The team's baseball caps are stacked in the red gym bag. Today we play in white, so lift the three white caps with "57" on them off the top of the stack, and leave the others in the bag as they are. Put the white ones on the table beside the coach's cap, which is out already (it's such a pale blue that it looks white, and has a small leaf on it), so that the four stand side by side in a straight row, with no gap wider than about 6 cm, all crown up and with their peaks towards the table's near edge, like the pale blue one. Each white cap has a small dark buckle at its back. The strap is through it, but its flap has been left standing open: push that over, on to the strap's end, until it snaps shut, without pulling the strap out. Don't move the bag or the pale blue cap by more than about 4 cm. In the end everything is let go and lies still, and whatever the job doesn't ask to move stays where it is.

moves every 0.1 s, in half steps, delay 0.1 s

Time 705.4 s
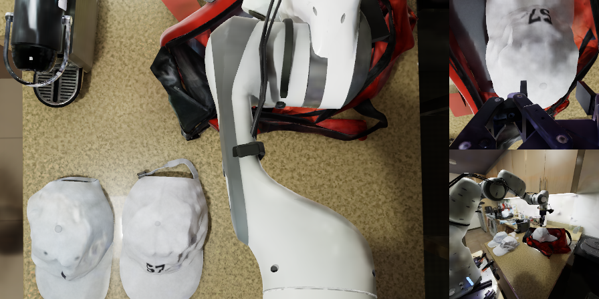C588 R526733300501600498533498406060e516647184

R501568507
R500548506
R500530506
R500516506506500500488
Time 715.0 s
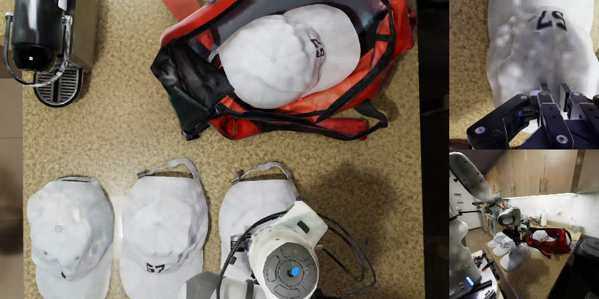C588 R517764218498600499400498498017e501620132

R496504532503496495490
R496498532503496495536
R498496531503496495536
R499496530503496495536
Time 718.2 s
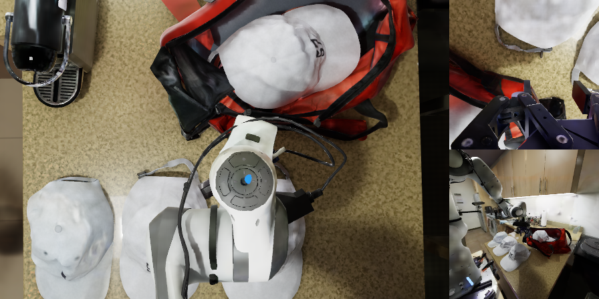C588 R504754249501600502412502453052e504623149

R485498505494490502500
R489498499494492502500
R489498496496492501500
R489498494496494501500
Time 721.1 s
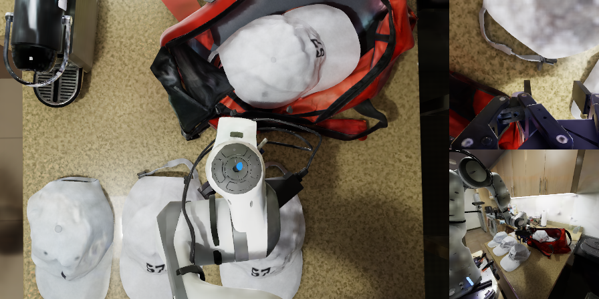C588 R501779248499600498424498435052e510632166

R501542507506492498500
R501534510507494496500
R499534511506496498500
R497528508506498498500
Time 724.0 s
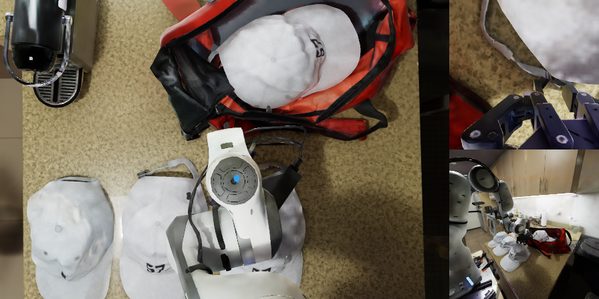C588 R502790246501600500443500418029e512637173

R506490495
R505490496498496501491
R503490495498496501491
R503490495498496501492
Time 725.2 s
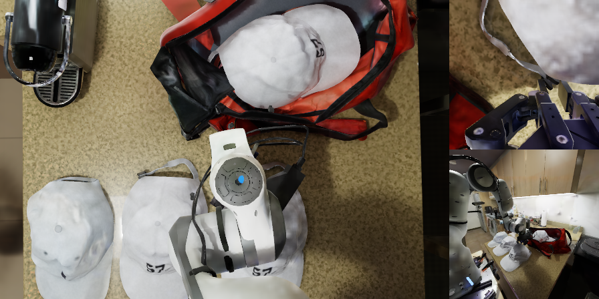C588 R503789245501600500445500416020e513636172

R499502498501486502500
R499502498501482502500
R502500499501482502500
R503500500500486500500
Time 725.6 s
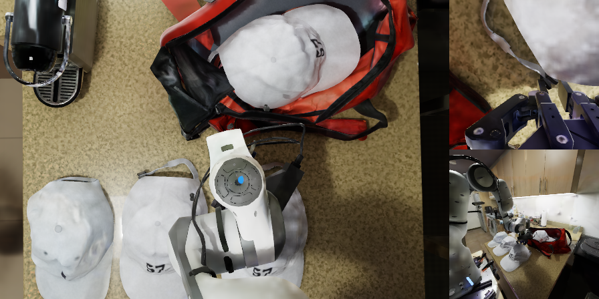C588 R502789245500600499451499413020e513636172

R503500500502490499500
R501500502502494499490
R501500502502496499490
R501500502502498499491
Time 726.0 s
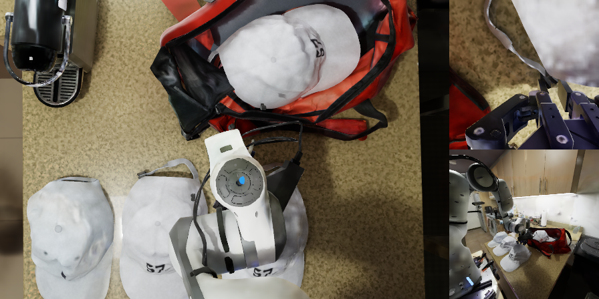C588 R502789244500600499455499411016e513636171

hold
hold
hold
hold
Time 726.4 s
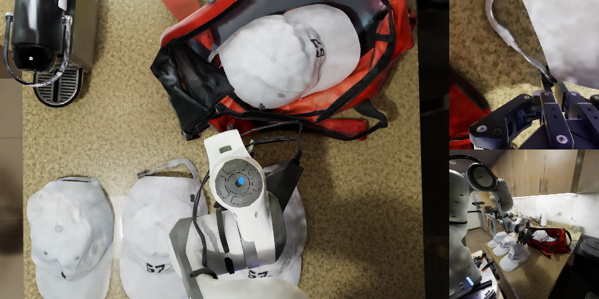C588 R503789244500600499456500410012e513636171

hold
hold
hold
hold
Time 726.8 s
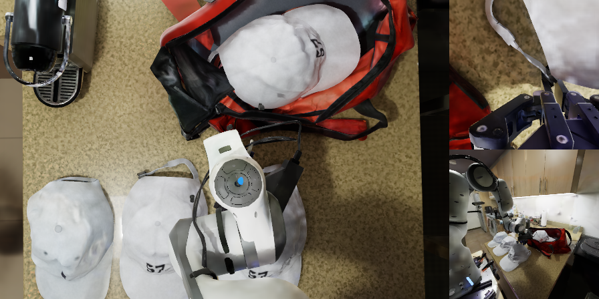C588 R503789244501600499456500410012e513636171

hold
hold
hold
hold
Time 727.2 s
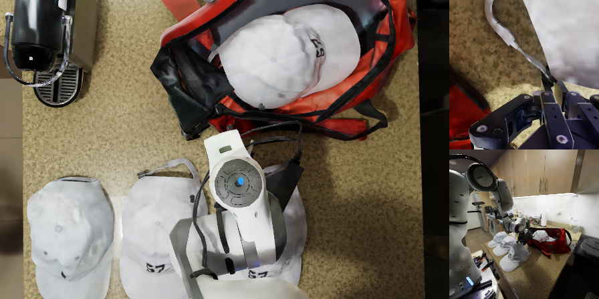C588 R503789245501600500456500410012e513636171

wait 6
R500502503500500500512
R498500504500500500512
R495492507500500500511
R494484505
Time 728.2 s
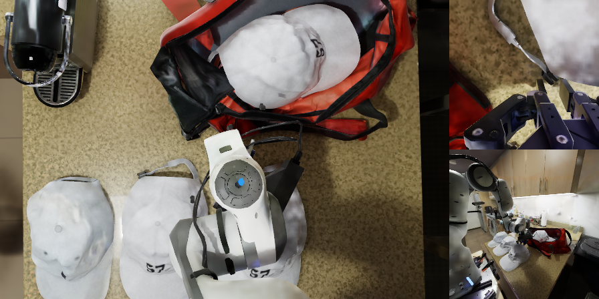C588 R503789245500600501455501411023e513636171

R490456506
R488426508
R488382505
R493348498
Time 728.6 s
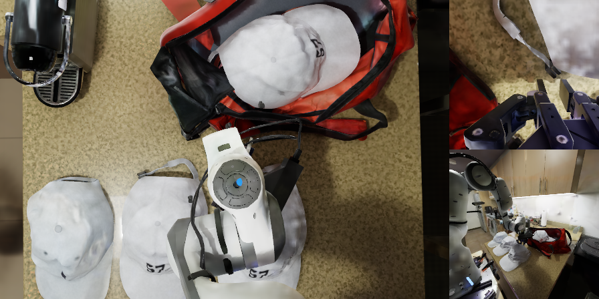C588 R502785247500600502455502411023e512634168

R501328502494488500500
R507322505494478500500
R509346513496470501537
R507372520494468502537
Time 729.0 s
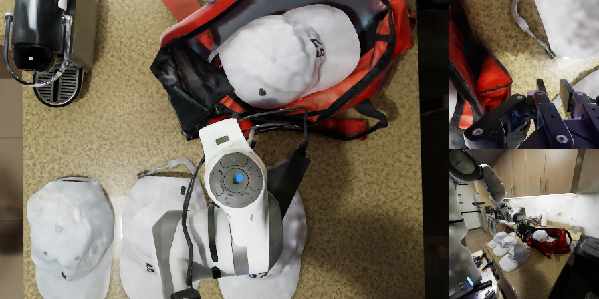C588 R503762249502600503459503409024e507626155

R508398530493466504535
R507414539492466507522
R508424552491466508509
R509428559491466508500
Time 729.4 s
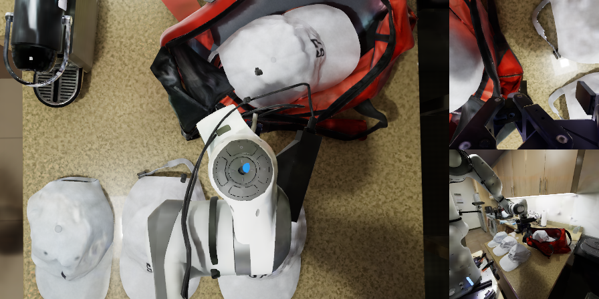C588 R506747254504600503473504404060e505623148

R512436566492466509500
R513444576492466509500
R517456583492464509500
R521464588489464509500
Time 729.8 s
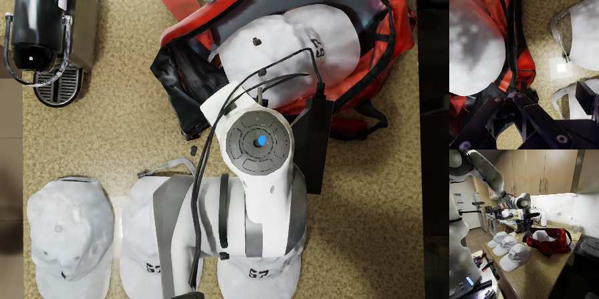C588 R510736262504600504488505401060e506624149

R526470591490464506500
R529472594490464506500
R530474596490464506500
R529472594491464505500
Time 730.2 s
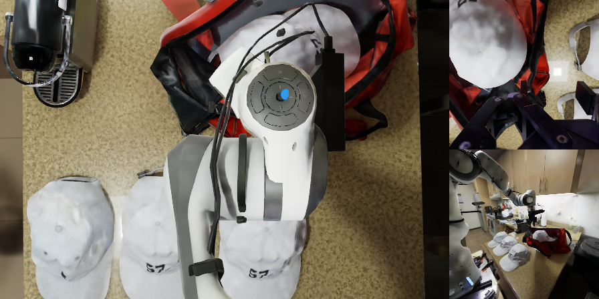C588 R515730273503600504504504400060e510627157

R519482571491472505500
R517484565491474505500
R514484556491474505500
R513482555491474505500
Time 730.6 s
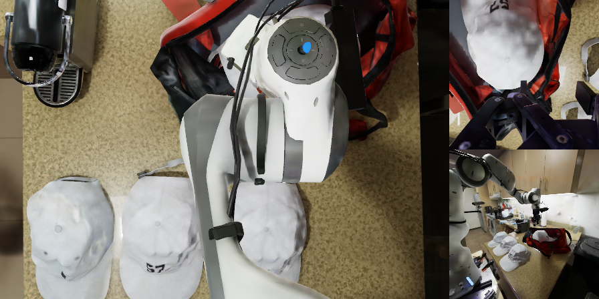C588 R519727284503600503515503401060e514631165

R507486542491480505500
R504490539491482505500
R500494534491482505500
R498494531493482504500
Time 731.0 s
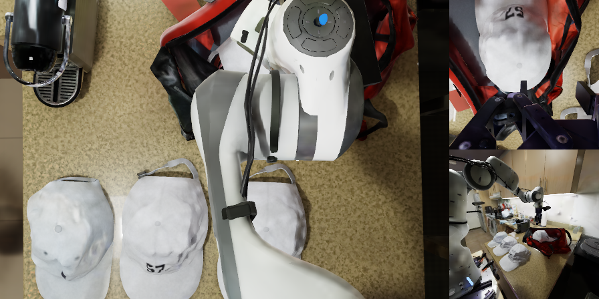C588 R523724289502600503522503403060e516635169

R497494530493484504500
R495494525493486504500
R495494525491486505500
R496496522491486505500
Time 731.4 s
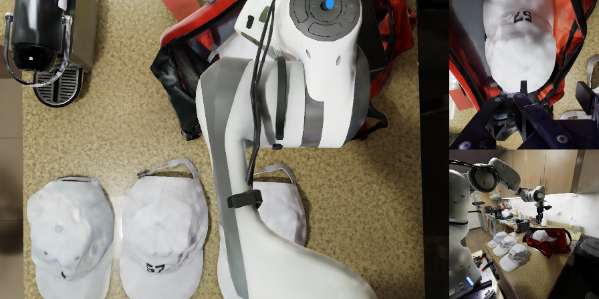C588 R524723293502600503527503404060e517637172

R496496522493486504500
R494500518493488504500
R492502512493490504500
R490502506493490504500
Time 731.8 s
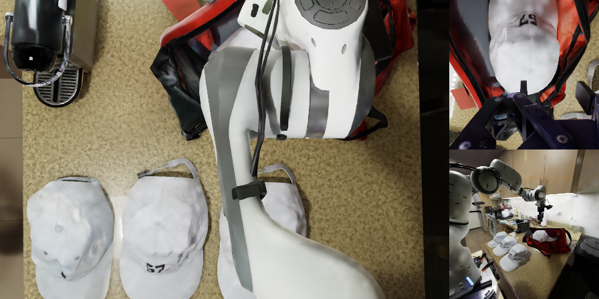C588 R525722295502600503529503404060e518639174

R488502505493490504500
R490502504493492504500
R490502504493492504500
R491502505494494505500
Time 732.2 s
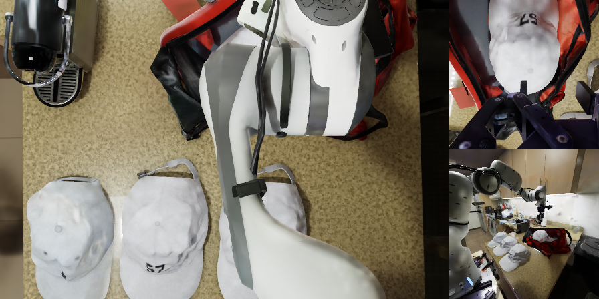C588 R524722295502600502531502405060e518639175

R494500508495496504500
R497498505
R498496504
R497496500
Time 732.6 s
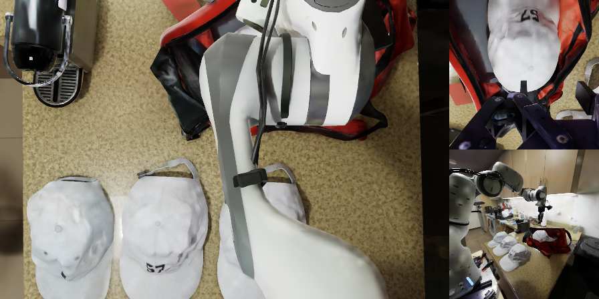C588 R524723296501600500533499406060e518641177

R497496497
R498498494
R498498494
R498498494
R498498494
R498498494
R498498494
R499498496
